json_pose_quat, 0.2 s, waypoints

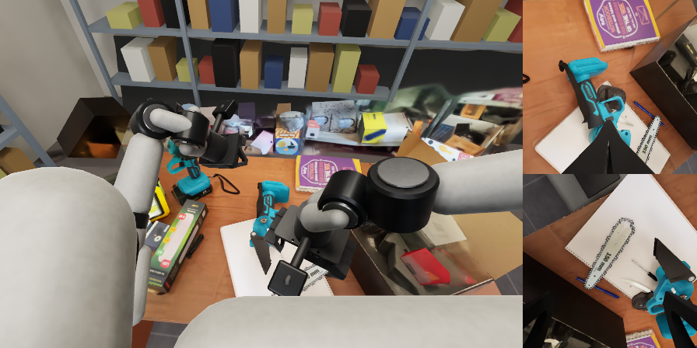R 276 -17 237, 1 0 -100, 49 87 1, 89. L 509 100 258, 38 -56 -73, -43 -81 40, 0. Base. Camera 62 62 672, 70 0 -72, 0 -100 0
{"right": {"position": [0.276, -0.017, 0.237], "rotation": [0.003, 0.255, 0.967, 0.002], "gripper": 0.089}, "left": {"position": [0.509, 0.100, 0.258], "rotation": [0.262, 0.917, -0.159, 0.254], "gripper": 0.000}, "base": [0.000, 0.000, 0.000]}

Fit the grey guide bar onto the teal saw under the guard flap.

{"right": {"rotation": [0.003, 0.255, 0.967, 0.003]}, "base": [0.010, -0.002, 0.002]}
